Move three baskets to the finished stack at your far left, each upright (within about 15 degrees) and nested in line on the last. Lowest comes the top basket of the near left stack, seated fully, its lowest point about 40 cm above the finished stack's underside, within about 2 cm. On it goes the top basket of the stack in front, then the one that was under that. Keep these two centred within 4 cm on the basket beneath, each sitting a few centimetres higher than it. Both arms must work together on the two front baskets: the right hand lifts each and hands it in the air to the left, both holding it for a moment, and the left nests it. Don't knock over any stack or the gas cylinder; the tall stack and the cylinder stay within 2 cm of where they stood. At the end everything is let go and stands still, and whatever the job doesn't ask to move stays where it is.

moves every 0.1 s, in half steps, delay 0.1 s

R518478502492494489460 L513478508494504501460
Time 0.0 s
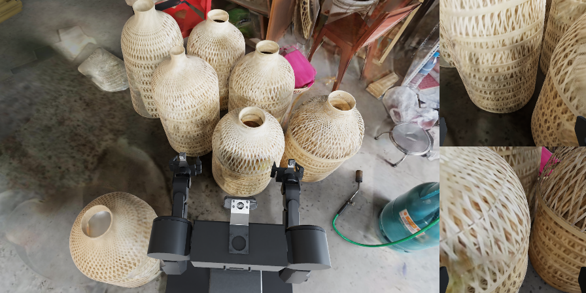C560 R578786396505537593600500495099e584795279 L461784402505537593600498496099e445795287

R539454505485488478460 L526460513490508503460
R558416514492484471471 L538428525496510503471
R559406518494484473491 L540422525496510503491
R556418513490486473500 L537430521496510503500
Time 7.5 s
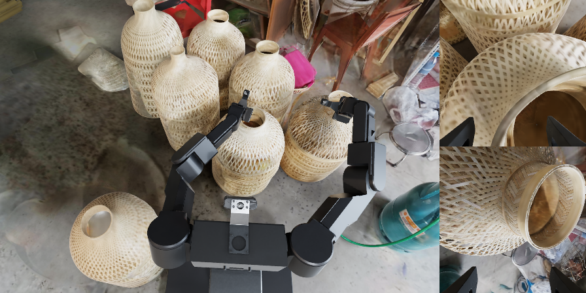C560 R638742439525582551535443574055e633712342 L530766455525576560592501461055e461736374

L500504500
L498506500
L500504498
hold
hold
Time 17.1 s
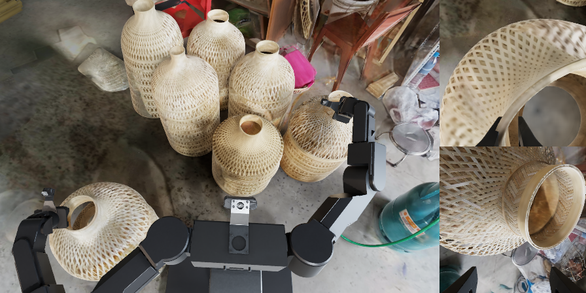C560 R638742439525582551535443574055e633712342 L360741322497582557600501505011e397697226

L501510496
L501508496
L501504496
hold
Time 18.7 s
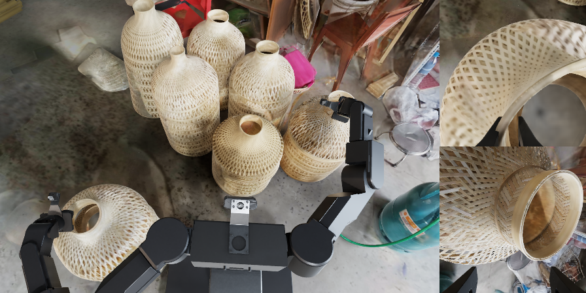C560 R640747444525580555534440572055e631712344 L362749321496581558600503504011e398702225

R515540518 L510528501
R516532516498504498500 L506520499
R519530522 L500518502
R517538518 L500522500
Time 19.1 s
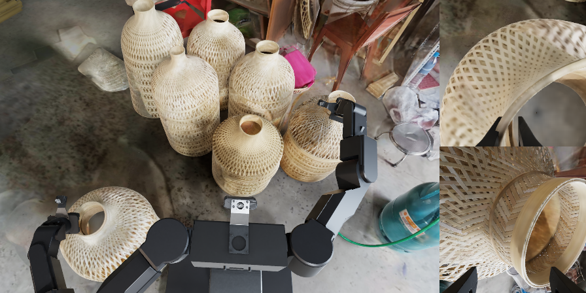C560 R642755450525579556533439572055e626711349 L363755321496581559600502503011e398705224

R509526507 L500512500
R513518504 L498508498
R515516508 L496508499
R513520506 L496508499
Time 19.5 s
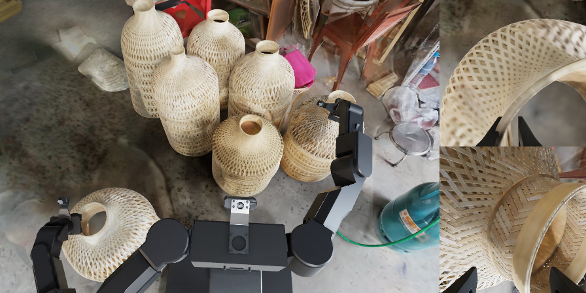C560 R643760453525579555534439572055e622709353 L364758321497581558600502503011e398706224

R507516507 L496508499
R511514505 L496508499
R512510502 L496508497
R512512502 L496506497
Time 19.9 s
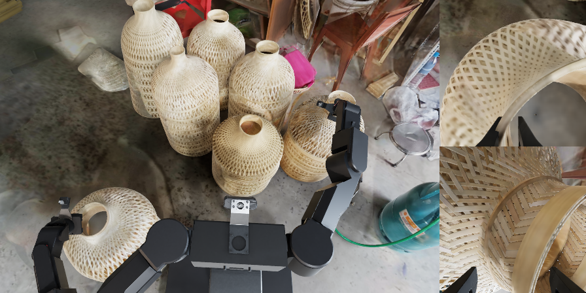C560 R644763455525580555534439572055e617707357 L364758322497581559600502503011e398707225

R511514505 L496504497
R508508503 L496504497
R508504497 L496506497
R511500494e509504495 L496504497
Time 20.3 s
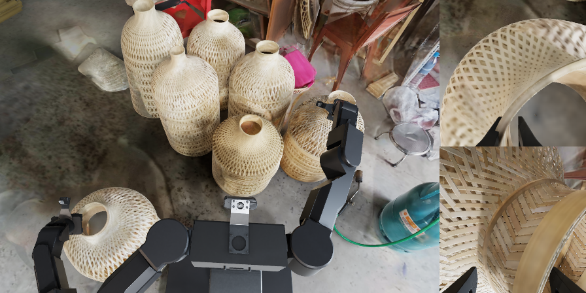C560 R644765456525580555534440572055e612706360 L364759322497581559600502503011e398707225

R511500494 L496504497
R496504501503500506500 L498504498
R502506498 L498504498
R507506495 L498504498
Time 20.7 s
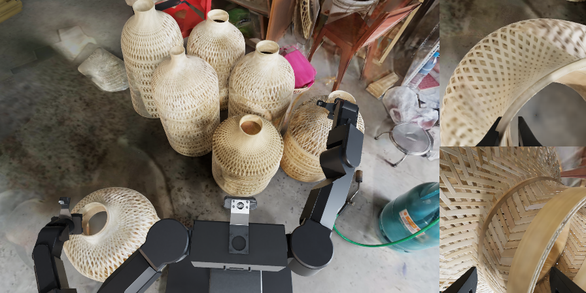C560 R644764456526579555534439572055e612706360 L364759322497581559600502503011e398707225

R507506495 L498504498
R507506495 L498502498
R507504495 L498502498
R506500497
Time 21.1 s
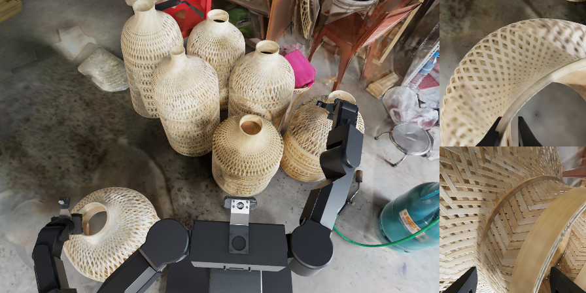C560 R645764456526579555534439572055e613706360 L364759322496580559600502503011e398707225

hold
hold
hold
R500500500500500500460 L500502498500500500540
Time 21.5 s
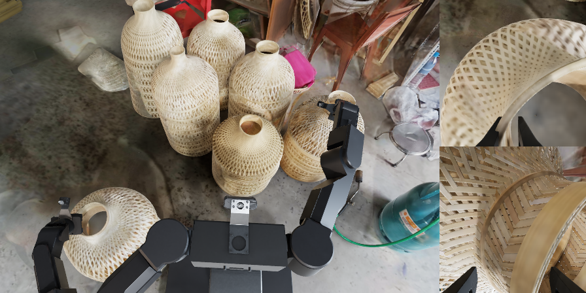C560 R645764456527579555534439572055e613707360 L364759322496580559600502503011e398707225

R500500500500500500460 L500502498500500500540
R500500500500500500460 L500498500500500500532
R500500500500500500471 L501492504502502502511
R500500500500500500471 L501492504
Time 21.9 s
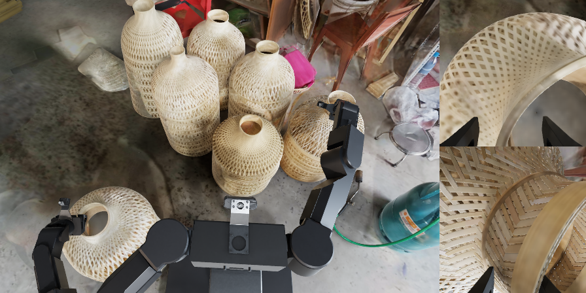C560 R645764455526580554534440572029e613707360 L364760321497581558600502504049e398707225

R500500500500500500471 L501494504
L500494502
L500496502
hold
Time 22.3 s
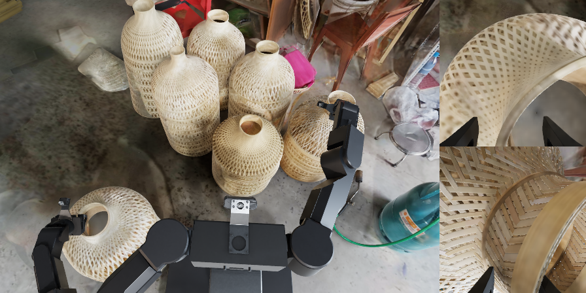C560 R645764455526580554534440572029e613707359 L364760321497581558600502503049e398707224

R495498493496500501490 L503472490
R492496483492500503490 L505444477
R491492481491500507472 L507428475
R491490481491500507475e513496490 L511430476500500500500
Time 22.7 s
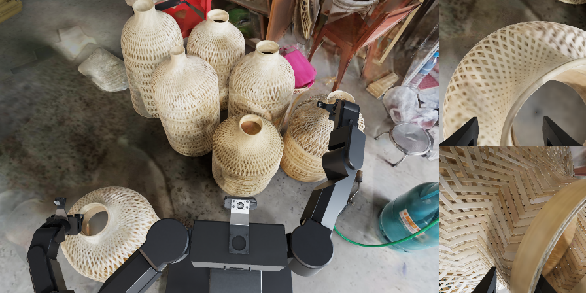C560 R644764453526582551534443575025e615707358 L363752319496580560600502504049e399705223

R489482479489500506476 L520428497
R487474481491500507478 L521428507502504500500
R490462483493500507479 L524432517502506500500e503450506
R492450487495500507481 L523434521500506502500e499448510
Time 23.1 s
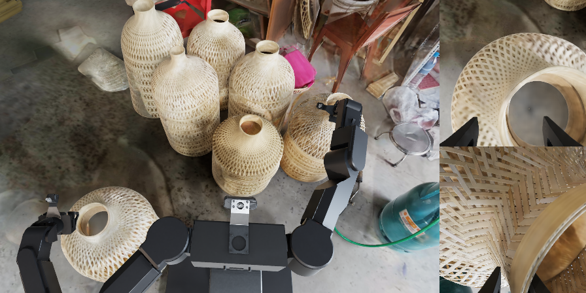C560 R642764447522588542537453580018e616706357 L366738318497579561600501503049e402698221

R493432491497500504483 L526436525498508500500
R491418495499500504484 L529434533502508500500
R488408498501498506486 L527434533502508500500
R489406495501500506487 L528434531502508500500
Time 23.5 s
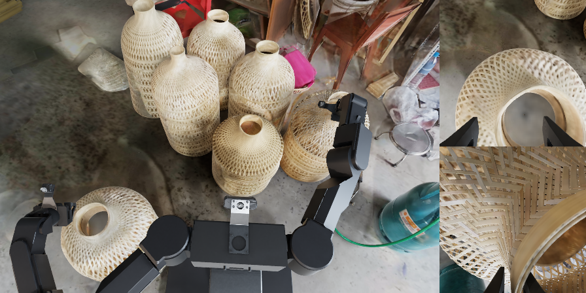C560 R640756442520592534538461584013e617702357 L369724322499578562600501501049e402690223

R491404495503502506488 L526436531500506500500
R491404493505502505489 L528436531500508500500
R491406491507500505490 L526436531500508500500
R493404491506498503491 L525436533502506500500
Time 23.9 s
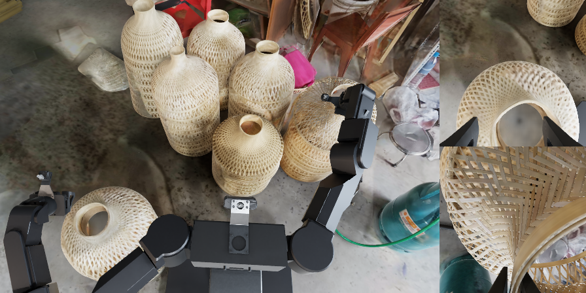C560 R638742439518594530539465585009e618696355 L373710327501578563600501498049e401684225

R489400493508498503491e512464484 L525436533502506500500
R483396494508498503491 L524436531502508498500
R494404485 L523440537502508498500e492456531
R490410485506500503491 L522442542502508500500e491454536
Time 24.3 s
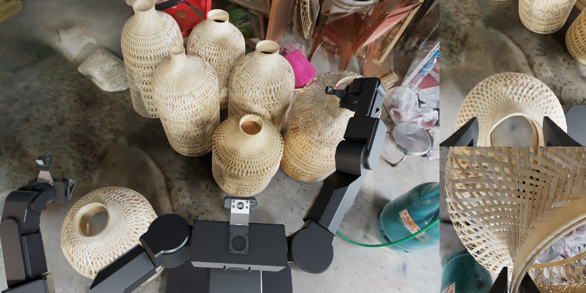C560 R637727436519593530539465585009e621692353 L379697333504576564600500493049e398679230

R478412485509498507491 L528454545498510500500
R491412475 L535458554502512498500
R499426466 L540470557500514498500
R512424450496504484491e524392438 L542474559498516498500
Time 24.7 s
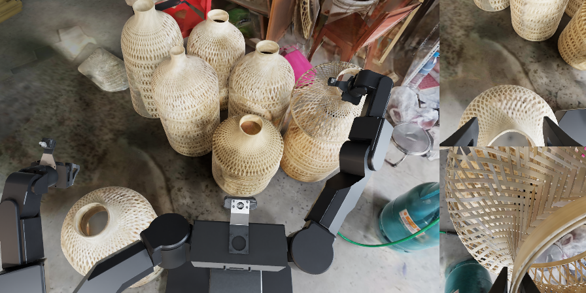C560 R631714433510593534541464584009e623687349 L384688342508576565599501487049e395673237

R496422440498500486491e527398428 L542476559498516498500
R482430438498498488491e525412428 L542476561500516498500
R473448437498492488491 L542476559500516498500
R460460443497492494491 L542478559499516496500
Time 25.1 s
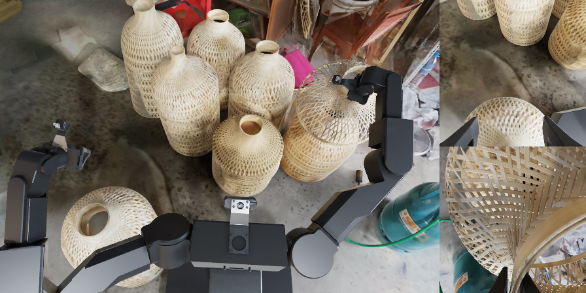C560 R630702423515593533542464583009e627671338 L393682353514576563597502476049e390669248

R448464444497488496491e509446446 L542478561499516496500
R446460445497488496491 L542478561499516496500
R444464445498488498491 L542478559497516496500
R445474447496486499491 L540478557498516498500
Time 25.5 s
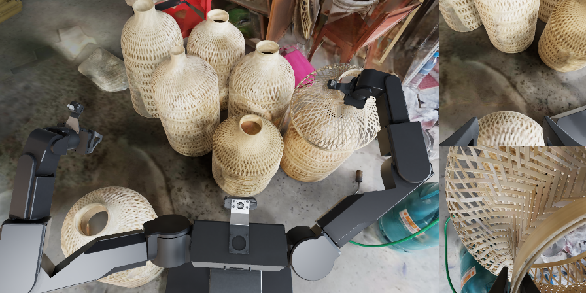C560 R620696413514594530538467586009e629662328 L402677364521576561594501465049e386666261

R443478447494486501491 L538476559500516498500
R443474449496488501491 L538476559499514496500
R441476449496488501491 L534476558498512498500
R439478450496488501491 L536472558498512500500e515460565
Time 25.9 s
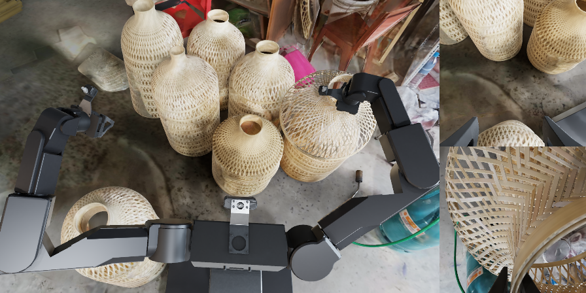C560 R609694403510596527532472590009e629656322 L410673376530576558589500454049e387659274

R437480452496488499492 L536470558500512500500e515468567
R432480457496486499491 L540474559500514498500
R426482461498486498491 L538476557498512498500
R419484466497486496491 L542472557500514500500e523472570
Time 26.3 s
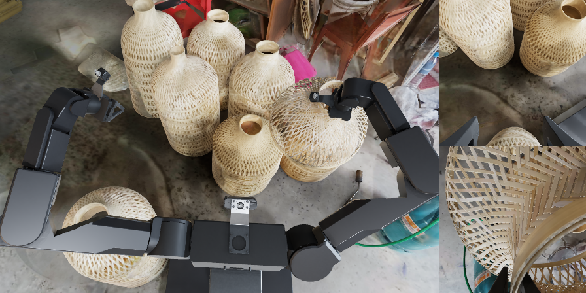C560 R599692395506597523528476593009e628651317 L419668386535577554583500445049e390651286

R415486467496484499491e467462496 L547476550502514500500e515486565
R415486471498484498492e463460497 L552484545500518498500
R421486470497488496491 L561490532500518500500
R421488470497488496491 L570490525502518502500e514492545
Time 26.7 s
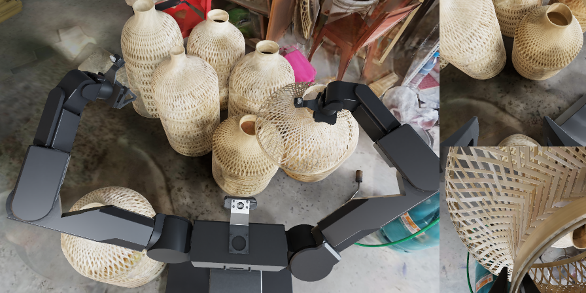C560 R584692389504598520521480596009e623646317 L429664395542576550576501435049e394647298

R419488470497486496492 L576496510500520500500e503506538
R417486471498486498491 L577506506500520500500
R417484471500486498492 L575512502498520502500
R419484468498486498491 L585512499499522504500
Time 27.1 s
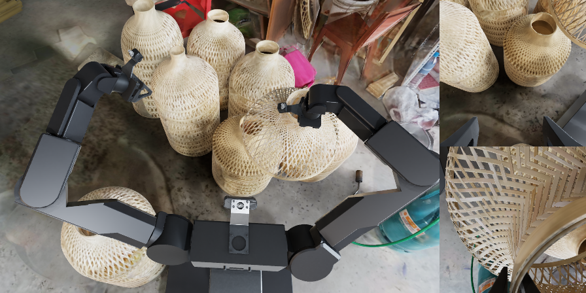C560 R571692384503599516515484597009e617642319 L442662398547575546568502427049e397646305

R417486469498486498491 L587512499498524502500e510504541
R417486471500486498491 L584514497498524502500e504512546
R419486468498486498492 L581516499500522500500
R419486468498486498492 L576514498498520502500
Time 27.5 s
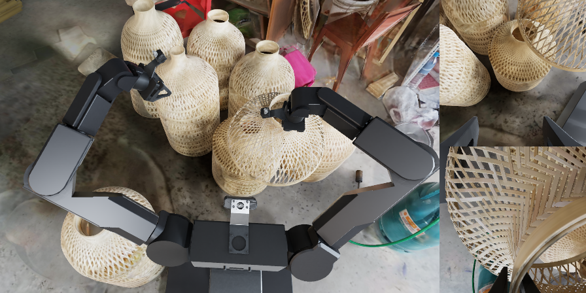C560 R556692379501599513509487599009e610637321 L458663398553575539556504417049e400645312

R419488470500486498491 L584508497501524504500
R419488468500486498491 L585510499500524502500e521504552
R421488466498488498492 L579512502498520502500e518514556
R421490468498488498492 L579514502498522500500
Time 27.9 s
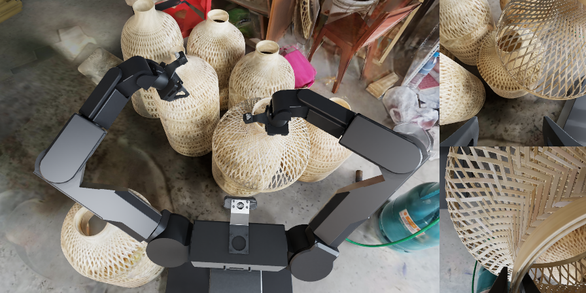C560 R542692375500600509502491600009e602634323 L473663398558575533543506410049e405643319

R443490477500490498492 L581510499500522502500
R463490483502492498492 L581504501500520502500
R483490490 L575504504500518502500e534508556
R487490492 L573506506500518500500e531518563
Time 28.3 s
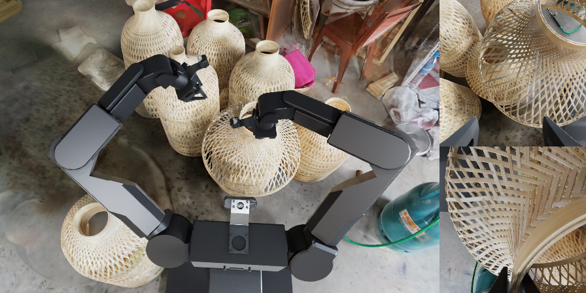C560 R534691372500600508497492600009e595631325 L488664397560576525529508405049e411643328

R489490493 L575510506500522498500
R489490493 L571506507500520500500
R491492495 L549500506500510500500
R496496497 L539502507500508500500e519518538
